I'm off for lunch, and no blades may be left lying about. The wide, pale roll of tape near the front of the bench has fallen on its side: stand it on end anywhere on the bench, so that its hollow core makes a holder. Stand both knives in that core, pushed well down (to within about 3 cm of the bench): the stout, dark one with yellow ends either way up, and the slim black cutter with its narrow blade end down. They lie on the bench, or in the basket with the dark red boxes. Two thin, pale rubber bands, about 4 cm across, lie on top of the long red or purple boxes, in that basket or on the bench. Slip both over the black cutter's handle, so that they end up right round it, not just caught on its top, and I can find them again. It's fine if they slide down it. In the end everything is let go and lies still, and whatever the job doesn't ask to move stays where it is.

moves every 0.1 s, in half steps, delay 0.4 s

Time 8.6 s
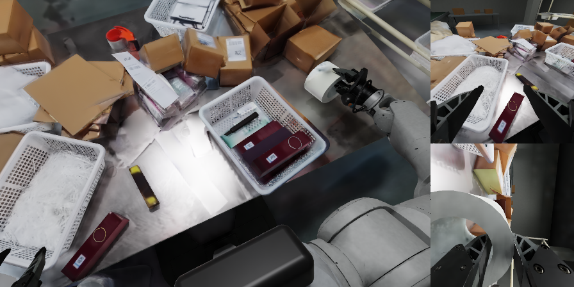C567 R606655389449518584491402515027e622609265 L393631241497557582600499505083e453633150

hold
R495494502498498499490e501496503
R478476510498492495490e501480512
R449446521495482487490e503460523
R418424527493472477490e502440536
R388410525492464473490e495424546
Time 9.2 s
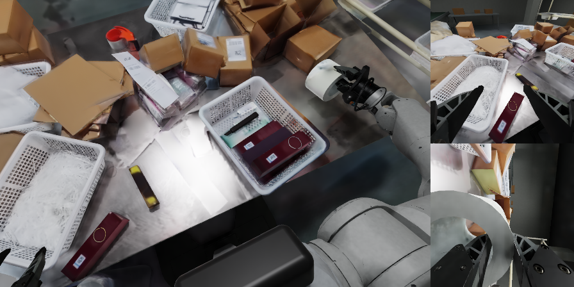C567 R606653389449518584491402515027e623608264 L393631241497557582600499505083e453633150

R359412512491456466490e487412553
R334422495488450458490e476408559
R313438473486446452490e464408563
R308454449488442449490e453410562
R315470428491440446490e440416561
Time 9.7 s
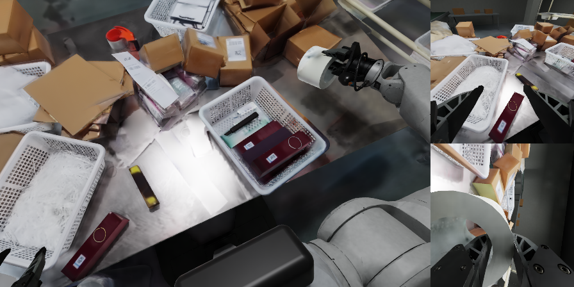C567 R591641394438532572473406518027e623596271 L393631241497557582600499505083e453633150

R330488415494442445490e433428558
R353506407495444447490e431440553
R380512410499448454490e432452545
R407514422500458461490e441462535
R437512440500468470490e454474526
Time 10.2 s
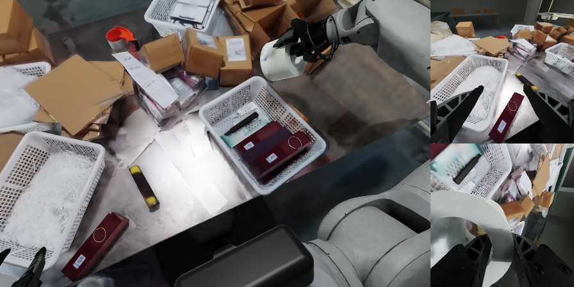C567 R542627382437571530425433501027e611572288 L393631241497557582600499505083e453633150

R465508465501480483490e472486514
R490504487501492494490e491496505
hold
R503502503
R503502503
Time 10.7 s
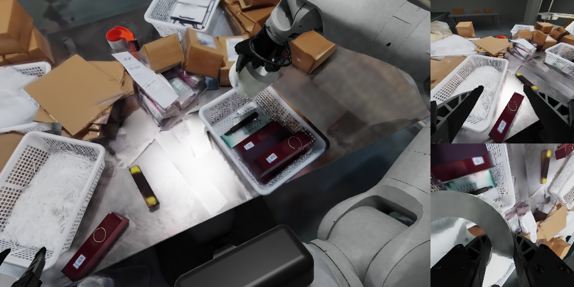C567 R517630363458590509412462470027e597561298 L393631241497557582600499505083e453633150

R504500502
R503498503
hold
R494500499e496498500
R473502492502498496490e483490508
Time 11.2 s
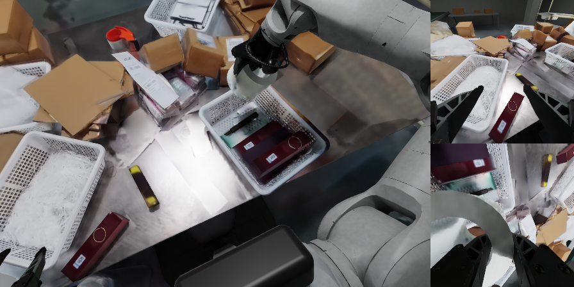C567 R516630362459591508413464468027e595561298 L393631241497557582600499505083e453633150

R445508480502494495490e463482514
R418516464501488492490e443476521
R398526449500484489490e423472525
R383538433499482487490e406472524
R377548413499482487490e392474522
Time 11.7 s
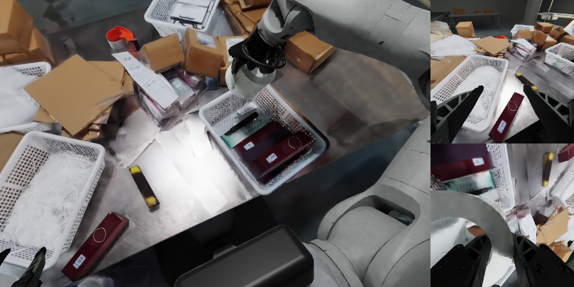C567 R513630362461592509412465467027e592559299 L393631241497557582600499505083e453633150

R376562393498480484490e382478516
R384576375499478482490e372486509
R395586360498478479490e367494500
R413594346498478479490e367502490
R430596341498478479490e371510481
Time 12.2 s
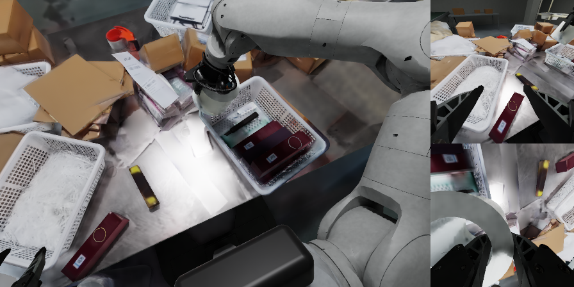C567 R484638346469595505414474455027e570553304 L393631241497557582600499505083e453633150

R455596338496480479490e377516472
R473590346497482481490e389520464
R492582359499482482490e403522462
R504572375500484485490e418524462
R510558397499488487490e435522465
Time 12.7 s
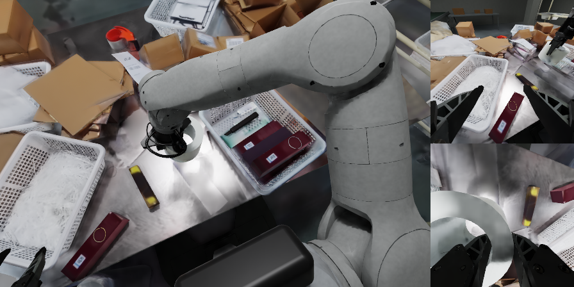C567 R460660309484599499421487441027e538552302 L393631241497557582600499505083e453633150

R513542425500492489490e453518473
R510526456501494494490e472512483
R507512484e490506493
R503504497
R504502502
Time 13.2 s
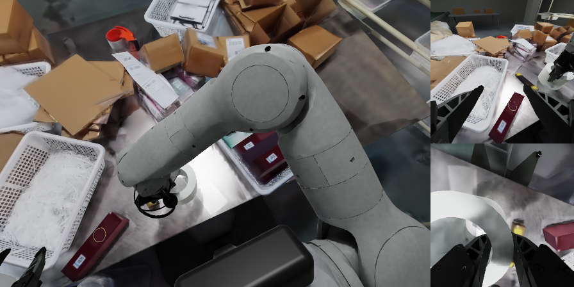C567 R458677279497600497427496431027e517556294 L393631241497557582600499505083e453633150

R504502502
R504502502
R504502502
R504502502
hold
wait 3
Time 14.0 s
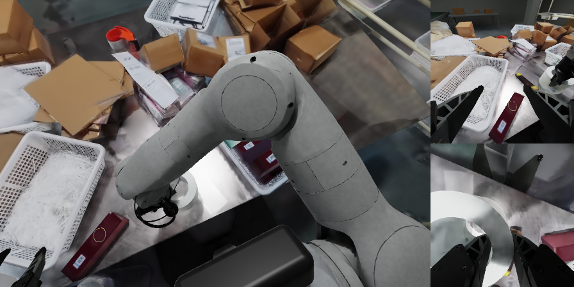C567 R459680273499600497429497430027e513558292 L393631241497557582600499505083e453633150

R500512500
R500524500
R500530500
R497530501e499534517
R497530501e501536518
R497526497
R496516498
R497512501
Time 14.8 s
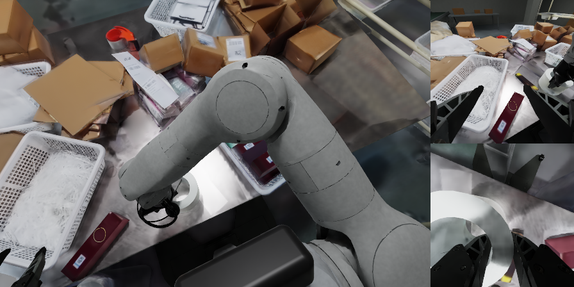C567 R460684274500600498429498429027e512561293 L393631241497557582600499505083e453633150

R497508501
R497506501
R497502501502500501517
R497500501502500501517
R497500501502500501515
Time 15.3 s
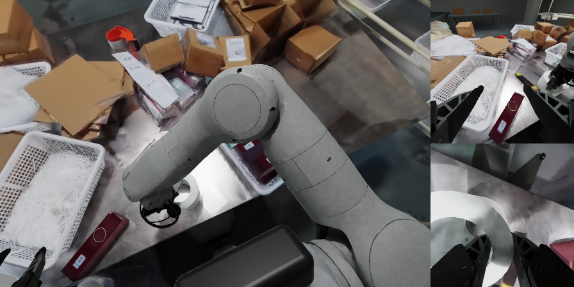C567 R460689273500600497429498430027e512566295 L393631241497557582600499505083e453633150

Re504506506
Re504506506
hold
hold
R500488500
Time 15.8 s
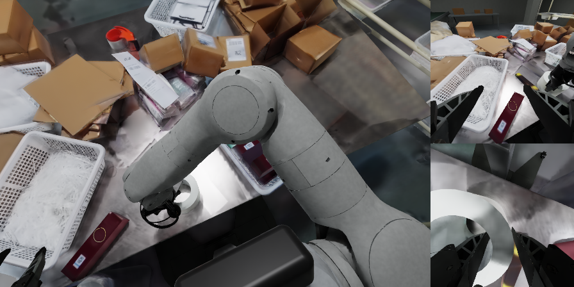C567 R460690274500600498429498430043e511566294 L393631241497557582600499505083e453633150

R500476500
R499470502
R500470500
R500468500
R500468500
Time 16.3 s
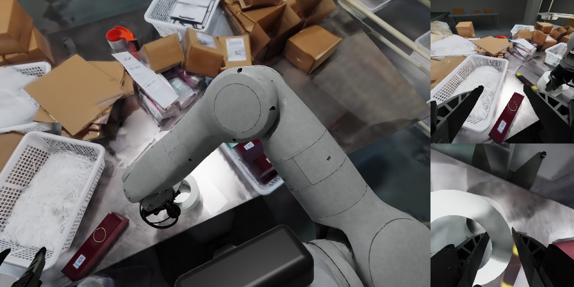C567 R460689273499600498429498430043e512567295 L393631241497557582600499505083e453633150

R501468503
R502470501e518490510
R499480502e515498511
R499482497
R501476498
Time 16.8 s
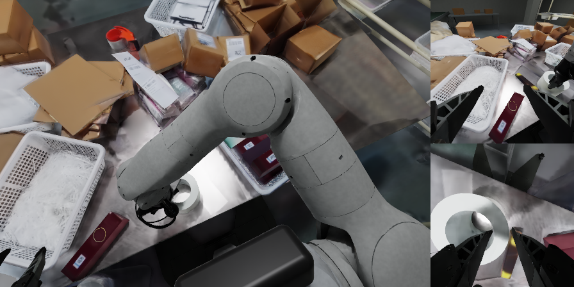C567 R459682274499600498429498430043e514561295 L393631241497557582600499505083e453633150

R500468500
R499468502
R499470502
R499470502
R500468500
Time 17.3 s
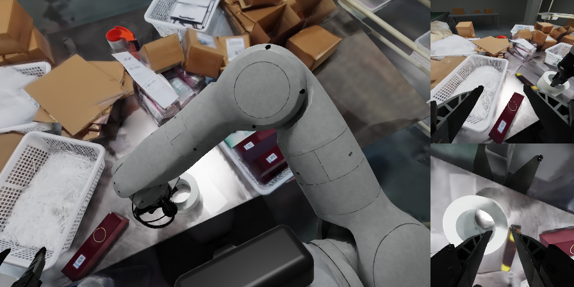C567 R459675273499600498429498430043e518559296 L393631241497557582600499505083e453633150

R502468501
R501480503
R499480502
R500474500
R499478502
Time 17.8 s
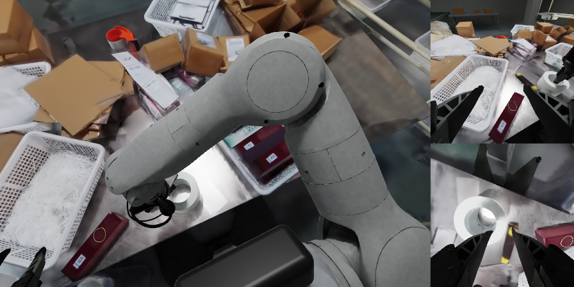C567 R459667273499600498429498430043e520554295 L393631241497557582600499505083e453633150

R501490503
hold
hold
hold
hold
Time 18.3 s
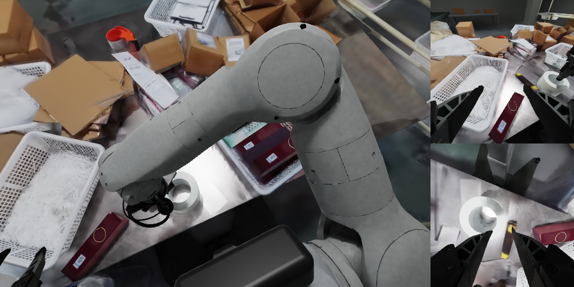C567 R459663274499600498429498430043e522551295 L393631241497557582600499505083e453633150

hold
R503500512497506501500e508500506
R511496549496520500500e528500517
R527492597494542499500e554500530
R544490639490560502500e580502542
R568494663486574503500e603506545
R595498673481584505500e619512541
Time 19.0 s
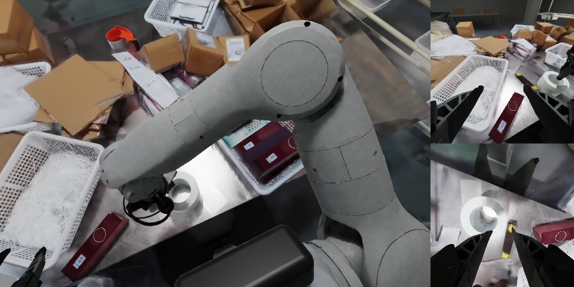C567 R459662274499600497428497431043e523551295 L393631241497557582600499505083e453633150

R620506669478588506500e629518535
R638514654475588507500e632526523
R646522630475584507500e626530512
R645528603477576507500e616532500
R629530574479564508500e597532492
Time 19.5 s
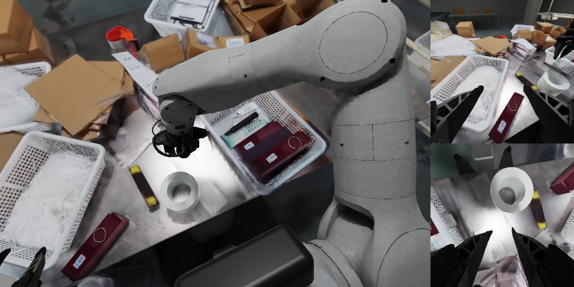C567 R477660311491598485401489487043e548553305 L393631241497557582600499505083e453633150

R600526550484550506500e572526490
R562518527490530502500e543516492
R526508511497512501500e517506496
R505502504
hold
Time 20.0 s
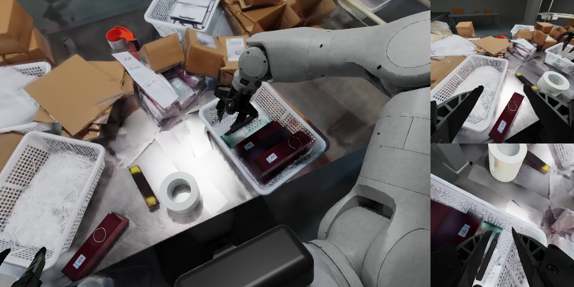C567 R508665336472593477414487549043e575560307 L393631241497557582600499505083e453633150

hold
hold
R511514516501506498500e498508504
R535544550502518496500e497528512
R571578588504532491500e496550518
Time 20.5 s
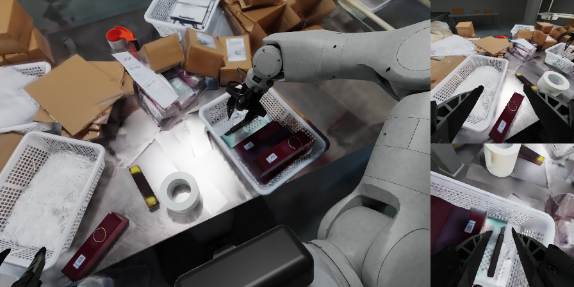C567 R515667340468592477421487560043e581562307 L393631241497557582600499505083e453633150

R600598601506540487500e498562519
R605592590508536486500e500558515
R580566557505524489500e500542509
R538530523502510495500e500520504
R508508506
hold
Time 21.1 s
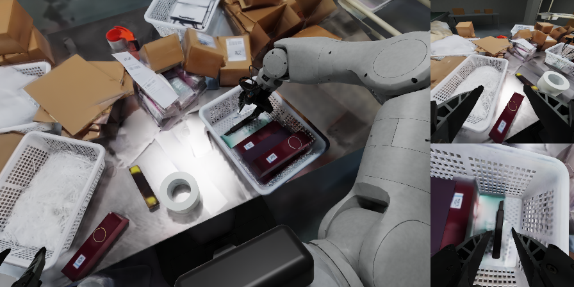C567 R526679355469594486433488574043e580570309 L393631241497557582600499505083e453633150

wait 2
L499500502e498498499
L496500505498504504500e488494497
L491502511496510509500e476488496
L487502520492514514500e462480497
L482502527490518518500e450472495
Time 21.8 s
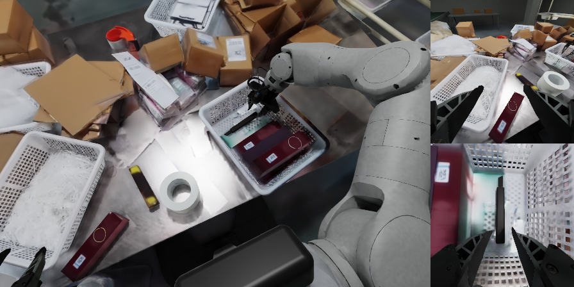C567 R536688362472596492441489580043e580575310 L393631242497557582600499505083e452633150

L481502533488522523500e441464496
L480506539487526525500e433456499
L481506548486532527500e426450505
L482508556485534529500e418442512
L485510563484538532500e415434520
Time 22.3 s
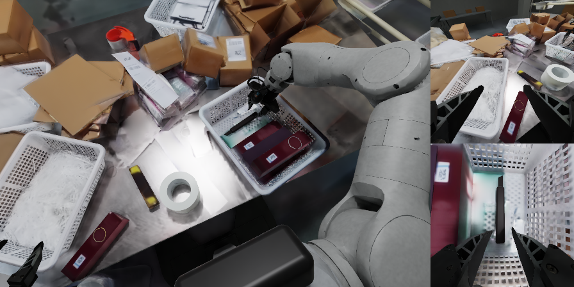C567 R536688362472596492441489580043e580575310 L390631246499561579599511493083e444628150

L492514568484542532500e413428529
L496518573484546532500e412422540
L504524576481548533500e416418553
L511530579481552533500e419414565
L522534579482554531500e427412577
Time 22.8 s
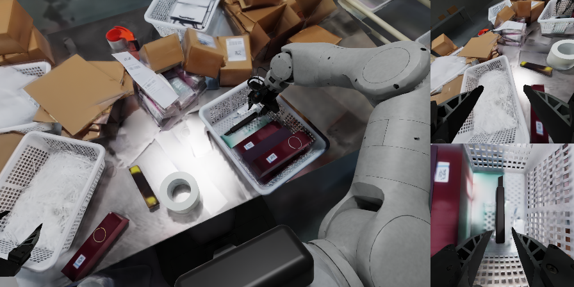C567 R536688362472596492441489580043e580575310 L386633260504570571586533462083e425614153

L528540576481556529500e435414587
L538546573482558527500e446416599
L542552569481558524500e457420608
L553560558480560522500e468426617
L553558549480558522500e481428618
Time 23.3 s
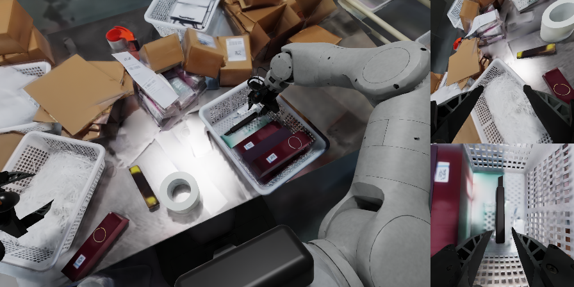C567 R536688362472596492441489580043e580575310 L388639279511582557548546425083e406594168

L552550545480558520500e495434622
L556554537479558517500e504444624
L556558527478556515500e516454623
L558556517479554513500e525462618
L554552511478550510500e532468610
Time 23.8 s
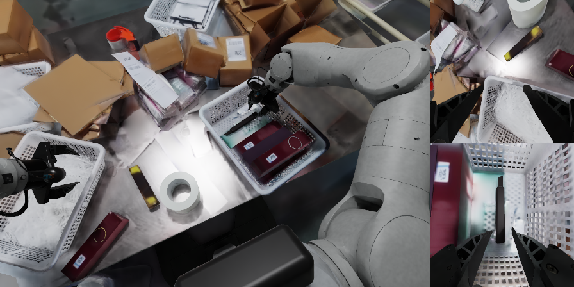C567 R536688362472596492441489580043e580575310 L399651294518591538499538408083e397577192

L550548505479548508500e539476605
L546542500479544508500e543482595
L541536496482540507500e544488585
L538530497482536505500e544492574
L531526494484530506500e542496564
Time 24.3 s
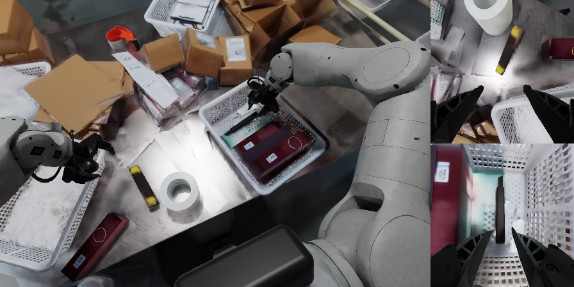C567 R536688362472596492441489580043e580575310 L415665300519598509447518417083e402565223

L528522497488524503500e538498552
L519516495488520501500e531500540
L512512497492514503500e524500530
L510508498495508502500e514500517
L503504497e506500507
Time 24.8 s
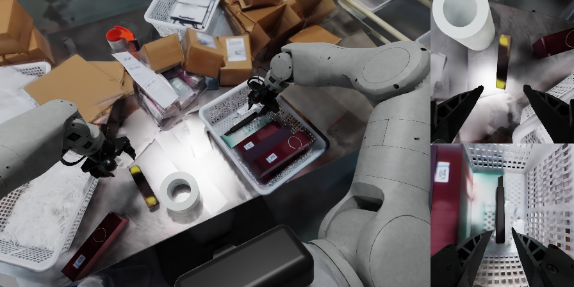C567 R536688362472596492441489580043e580575310 L424672299514598489422504437083e412562242

L500500500
hold
hold
hold
L500512500500500500475
